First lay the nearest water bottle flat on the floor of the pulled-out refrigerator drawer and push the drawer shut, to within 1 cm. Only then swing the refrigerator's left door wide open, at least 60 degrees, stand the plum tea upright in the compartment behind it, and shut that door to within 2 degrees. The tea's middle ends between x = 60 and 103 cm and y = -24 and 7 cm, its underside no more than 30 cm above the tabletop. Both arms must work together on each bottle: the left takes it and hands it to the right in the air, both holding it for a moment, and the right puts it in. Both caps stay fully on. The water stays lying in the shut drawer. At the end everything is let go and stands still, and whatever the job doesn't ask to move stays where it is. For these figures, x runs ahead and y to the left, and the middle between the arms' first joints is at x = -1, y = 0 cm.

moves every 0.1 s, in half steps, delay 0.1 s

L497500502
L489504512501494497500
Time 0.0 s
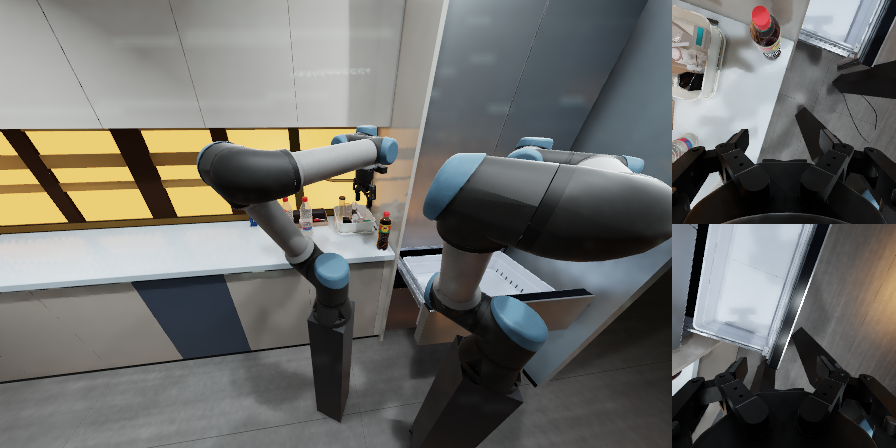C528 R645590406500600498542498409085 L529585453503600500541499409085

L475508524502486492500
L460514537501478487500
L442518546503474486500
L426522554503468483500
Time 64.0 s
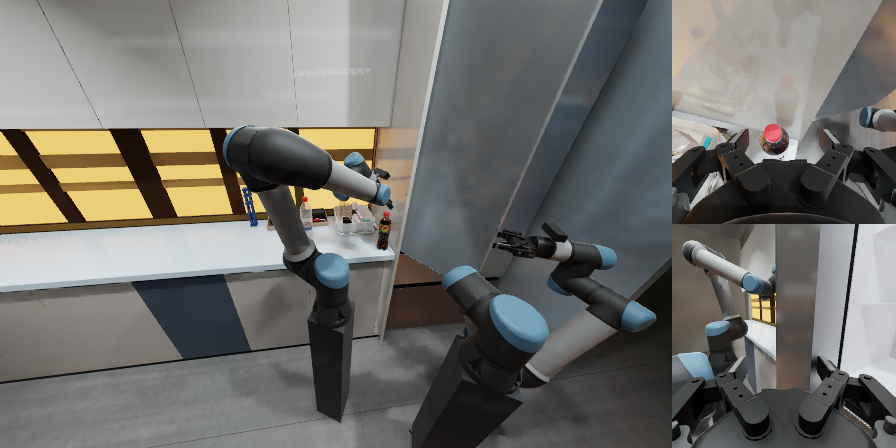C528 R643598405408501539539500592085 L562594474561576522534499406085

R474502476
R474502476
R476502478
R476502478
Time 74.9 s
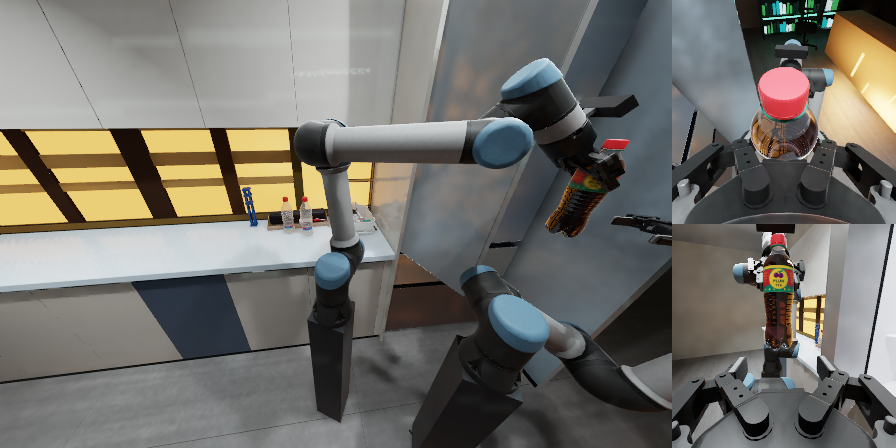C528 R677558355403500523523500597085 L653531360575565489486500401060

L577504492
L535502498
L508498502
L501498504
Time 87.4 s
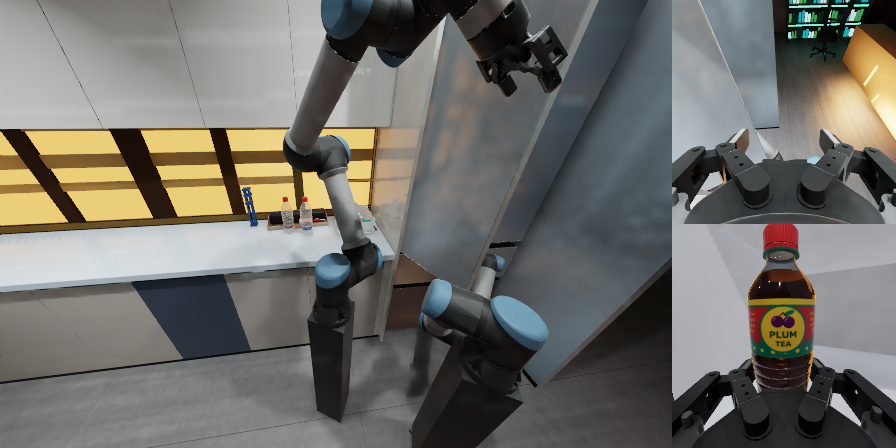C528 R627633519444501583583501556057 L595488369577564502503500400085

R477492520
R494492506
R500492500
R500492500
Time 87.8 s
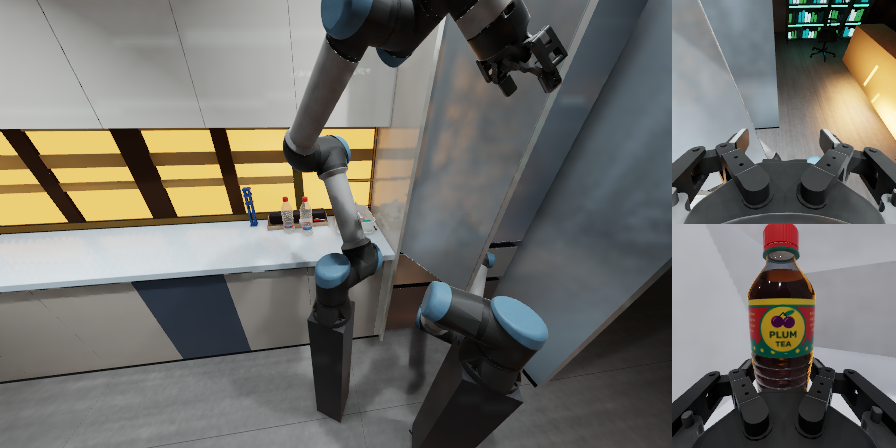C528 R622633523444500583583501556057 L595488369577564502503500400085

R500490500
R500490500
R500492500
R500492500
R500492500
R500496500
R500500500
R500504500
R500506500
R500508500
R500510500
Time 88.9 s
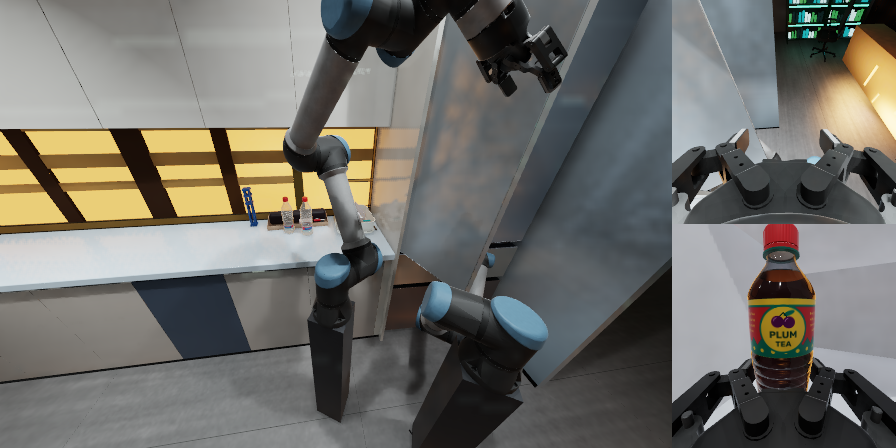C528 R622634523444500583583500556057 L595488369577564502503500400085

R500510500
R500510500
R500510500
R500510500
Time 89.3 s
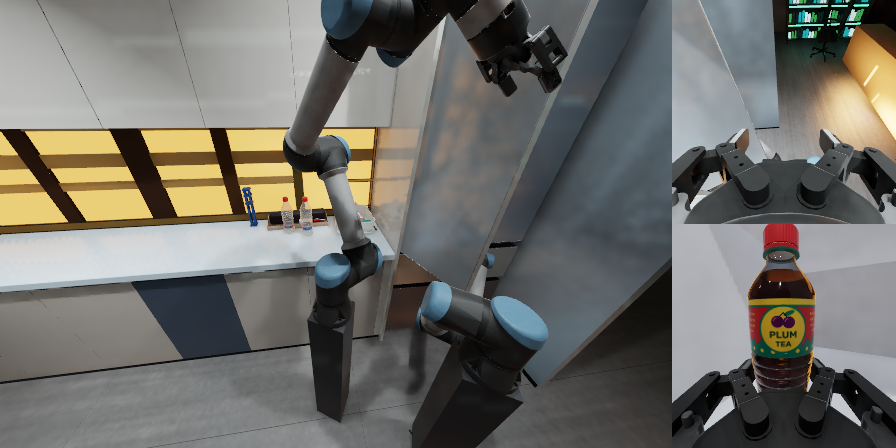C528 R622635523444500583583500556057 L595488369577564502503500400085

R500510500
R500510500
R499510498
R499510498
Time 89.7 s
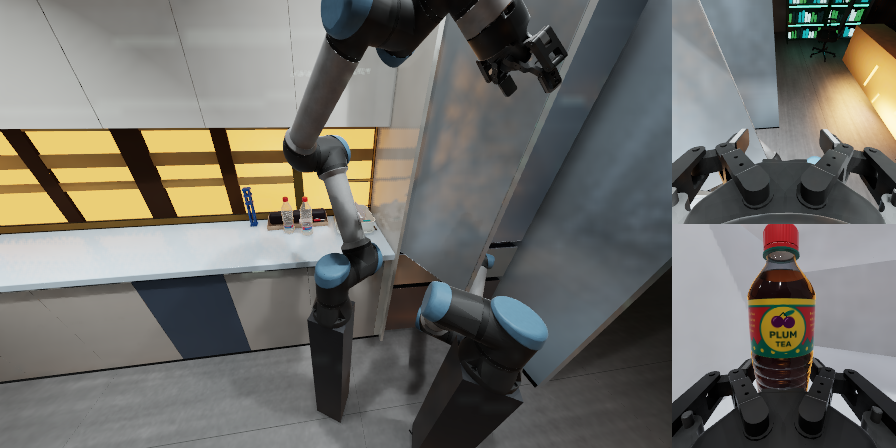C528 R622635523444500583583500556057 L595488369577564502503500400085

R499510498
R500510500
R500510500
R500508500
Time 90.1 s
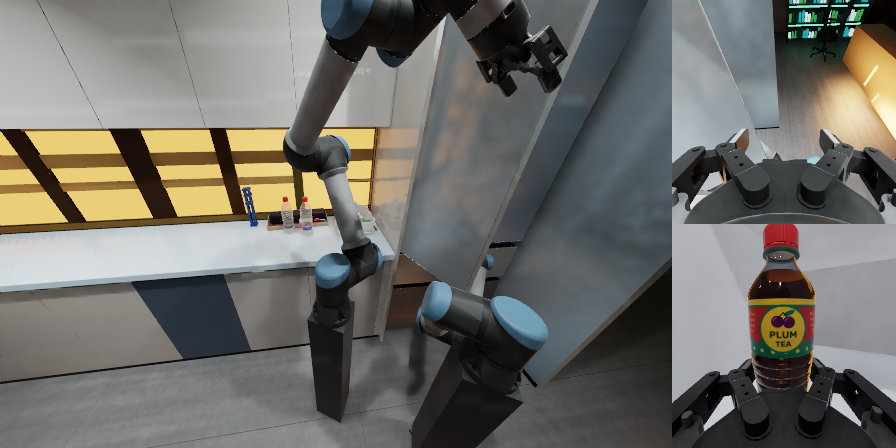C528 R622636523444500583583500556057 L595488369577564502503500400085

R499506498
R500504500
R500504500
hold
hold
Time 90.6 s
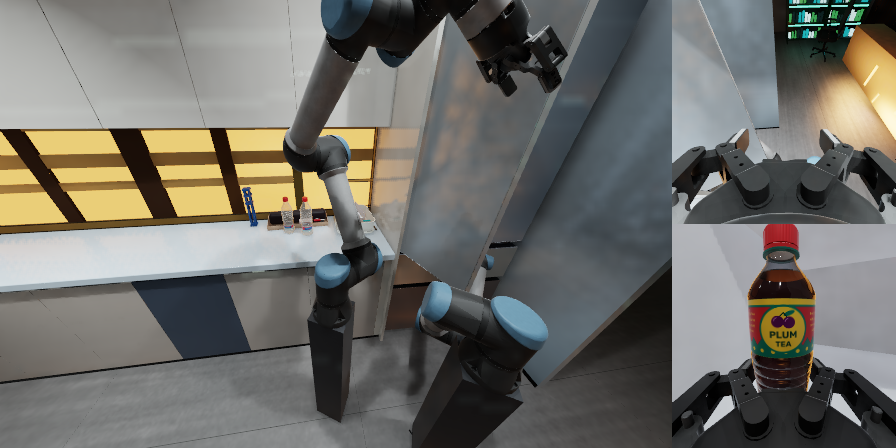C528 R622637523444500583583500556057 L595488369577564502503500400085

hold
R499504498
R499506498
R500504500
R500504500
R500506500
R500504500
R500504500
R500506500
R500504500
R500504500
R500506500498500501528
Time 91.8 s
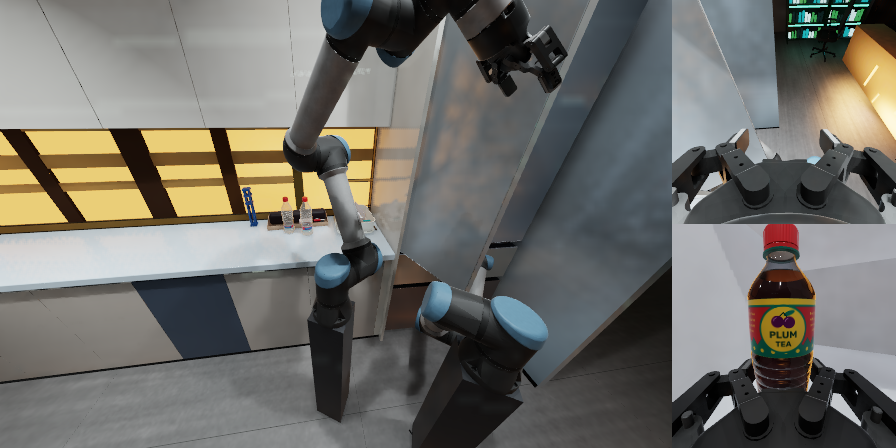C528 R622637523444500583583500556057 L595488369577564502503500400085

R500504500498500501528
R500504500498500501528
R500504500500500500522
R500504500500500500509
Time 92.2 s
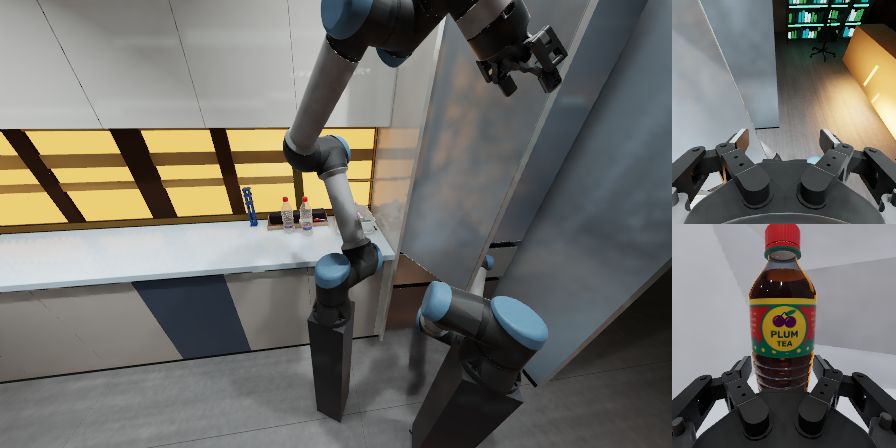C528 R622637523444500583583500556080 L595488369577564502503500400085

R500504500
R500504500
hold
hold
hold
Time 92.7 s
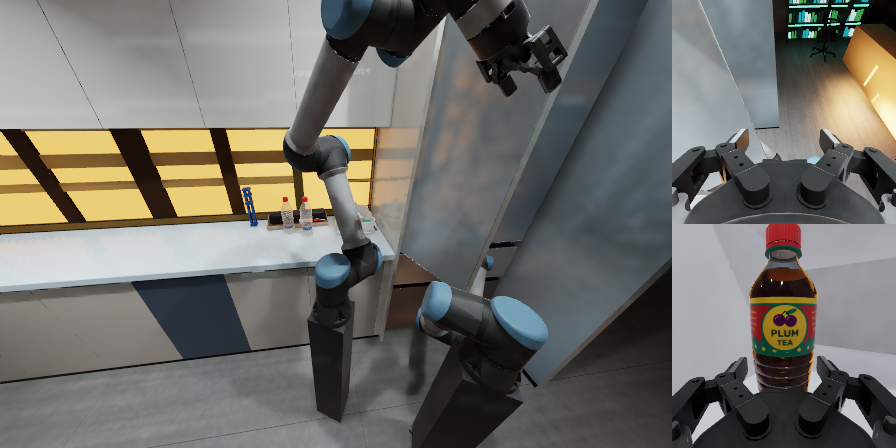C528 R622637523444500583583500556085 L595488369577564502503500400085

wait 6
R505500497
R517500486
R535498469500496500500
R555496449500490500500
R570494429500488500500
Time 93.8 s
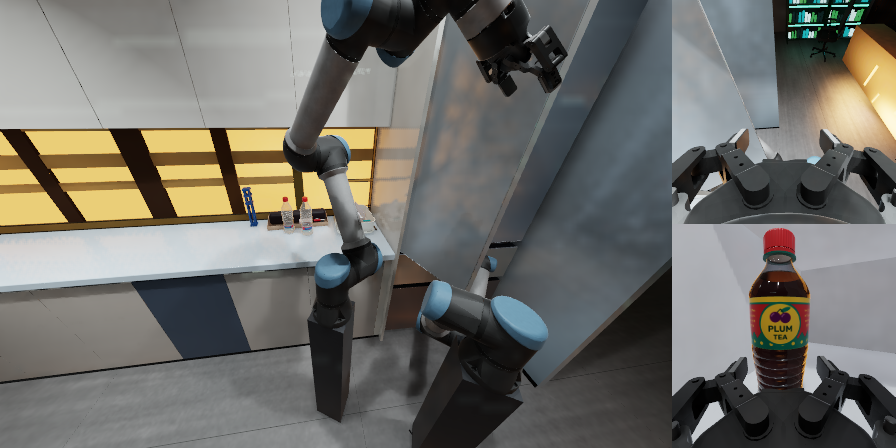C528 R627637518442500582582500558085 L595488369577564502503500400085

R583494411500486500500
R589494395500484500500
R594494377500482500500
R596492359500482500500
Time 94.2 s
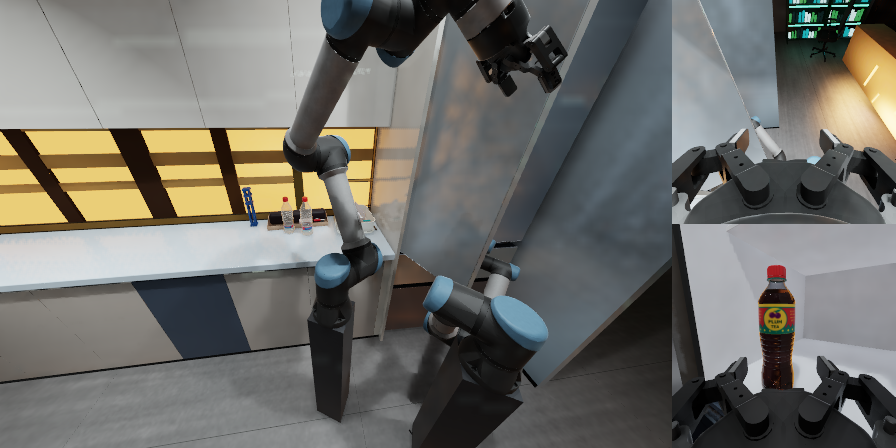C528 R641636503436500576576500564085 L595488369577564502503500400085

R594492346500482500500
R588492333500480500500
R581492326500478500500
R571492318500478500500
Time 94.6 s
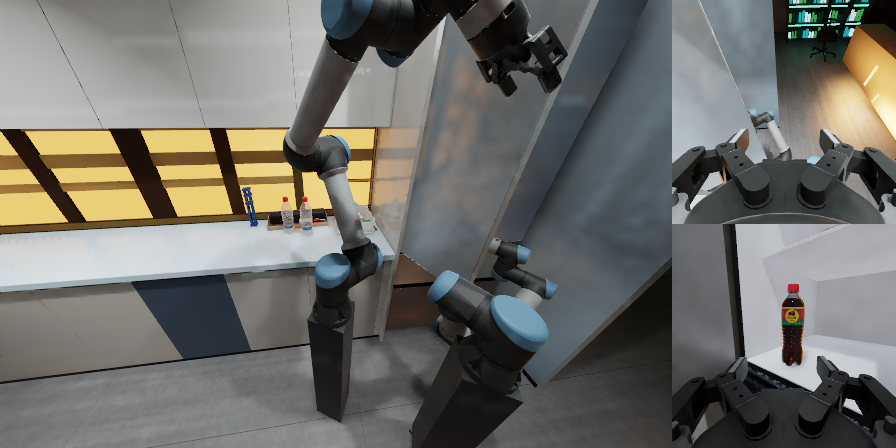C528 R659635470425500567567500575085 L595488369577564502503500400085

R563492316500480500500
R551492317500482500500
R540492326500482500500
R531492337500484500500
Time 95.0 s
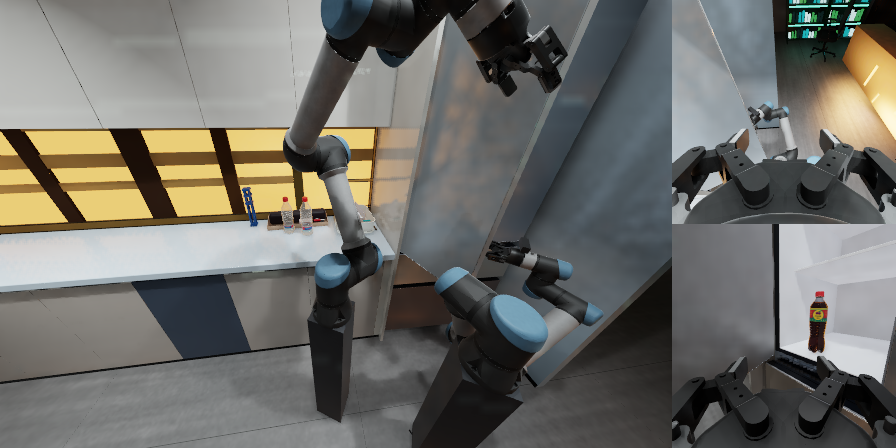C528 R668634441419500558558500581085 L595488369577564502503500400085

R524494352500484500500
R516494369500488500500
R511496394500488500500
R506496422500492500500
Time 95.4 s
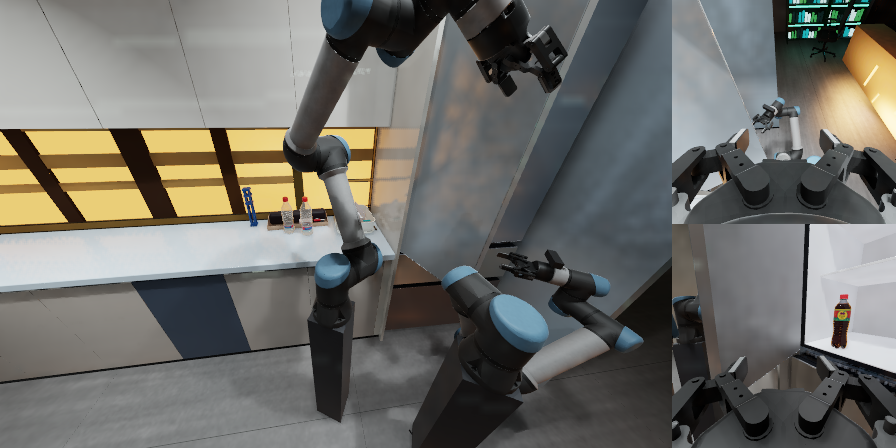C528 R672632413413500549549500587085 L595488369577564502503500400085

R504498452
R502498477
R501500494
hold
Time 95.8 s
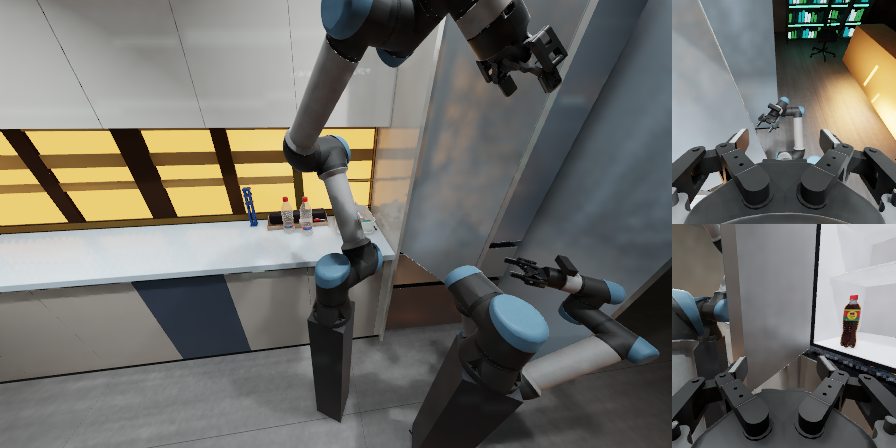C528 R672632407412500548548500588085 L595488369577564502503500400085

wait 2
L503504501
L509514499
L519530499498498501500
L530546502
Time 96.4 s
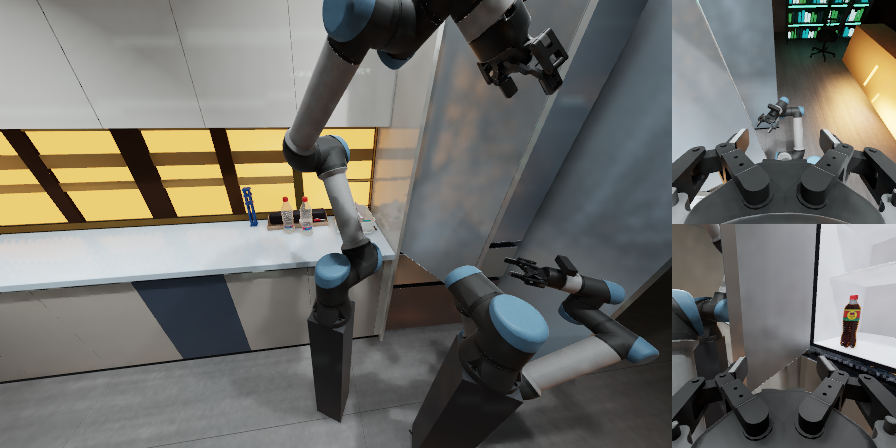C528 R672632407412500548548500588085 L597490368576564502503500400085

L540562507498494501500
L549578513498494501500
L555592521498492501500
L555606533498494501500
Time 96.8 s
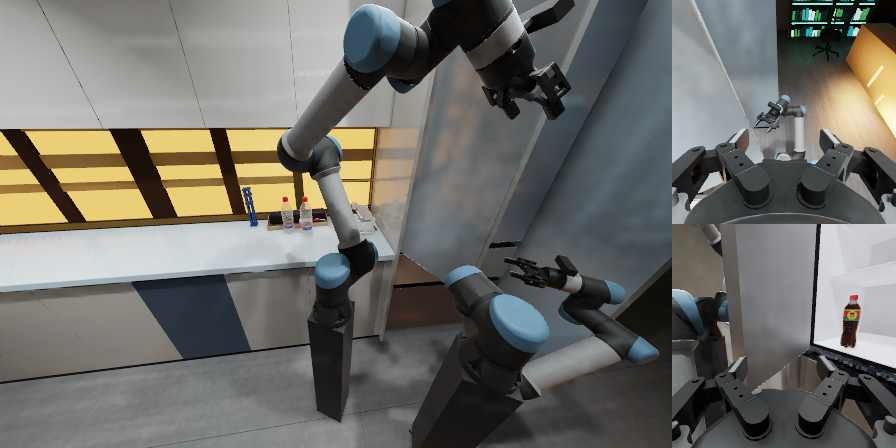C528 R672632407412500548548500588085 L605503370576565504506498400085

L556614544500494500500
L553622558499494498500
L547626570501494497500
L536630582499494496500
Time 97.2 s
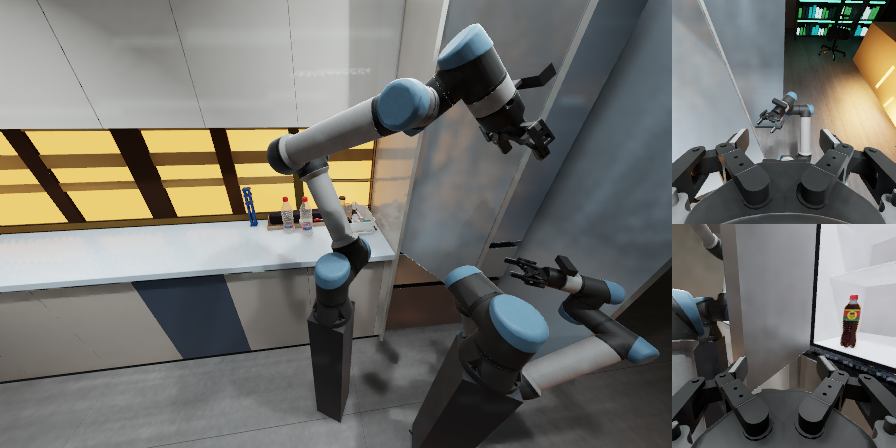C528 R672632407412500548548500588085 L615524379577564506510497401085

L526630589501494494500
L512626593501494494500
L499618592504494495500
L488608590504494495500
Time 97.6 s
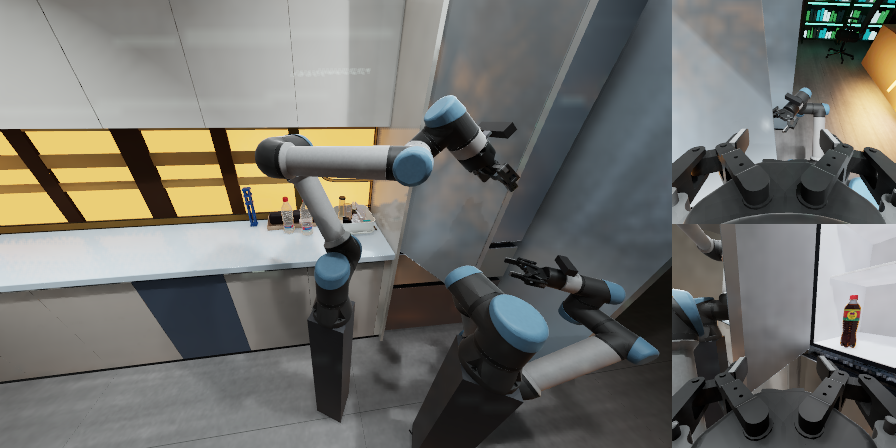C528 R672632407412500548548500588085 L618547395578561509513498401085

L482596582504496495500
L477582570501496494500
L477566559502498496500
L478550546502498496500
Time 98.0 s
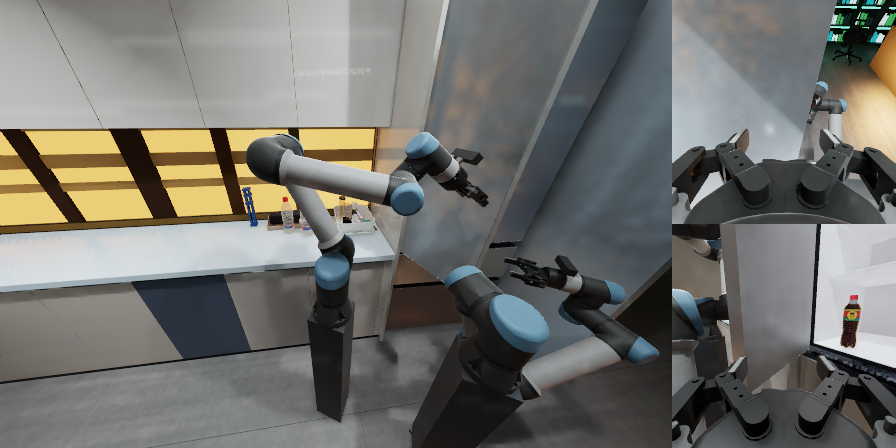C528 R672632407412500548548500588085 L614563408580558512516499401085

L486530529
L492514513
L498504504
L499504503
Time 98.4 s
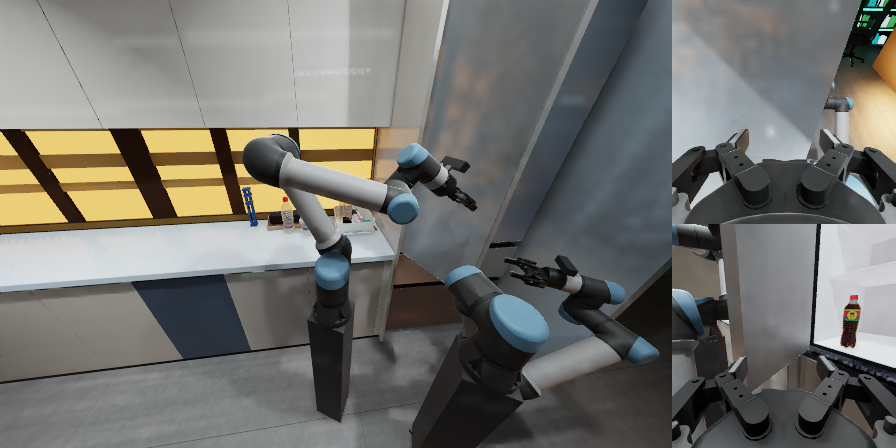C528 R672632407412500548548500588085 L613566411581557513516500401085

L498502501
L497502502
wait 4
L512500507500496500500
L522500512500494500500
L532500515500492500500
L530498516500492500500
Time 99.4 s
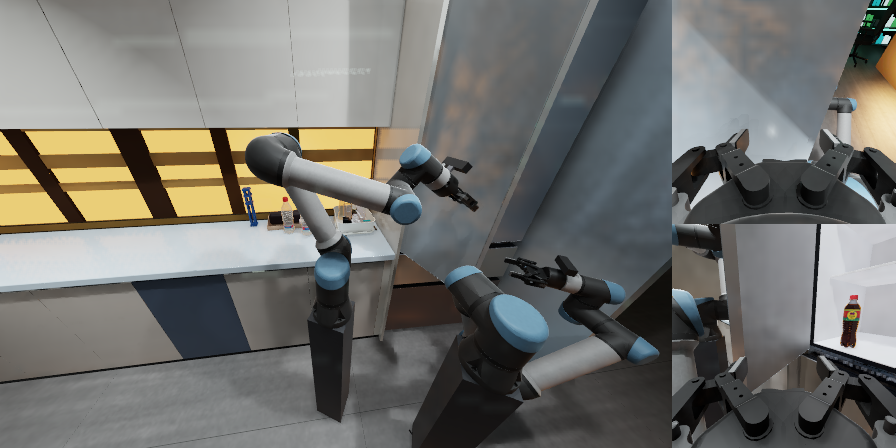C528 R672632407412500548548500588085 L616567413580558515519500402085

L532498515500492500500
L525496512500492500500
L525496512501492497500
L526496517501492497500
